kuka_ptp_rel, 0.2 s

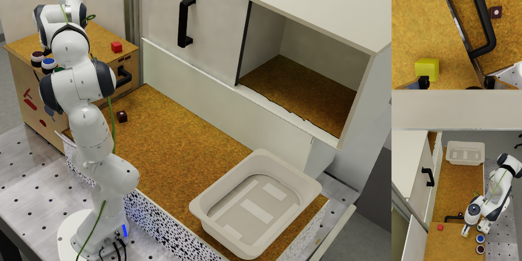R joints 9 -13 48 -109 9 103 126, 454 -252 280, 2 -2 -100, -91 40 -3, 80. Camera -886 638 1258, 47 -59 -65, -74 -67 6

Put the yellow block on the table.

PTP_REL {A1 0.53, A2 2.72, A3 1.62, A4 1.99, A5 -1.95, A6 -0.17, A7 3.09}
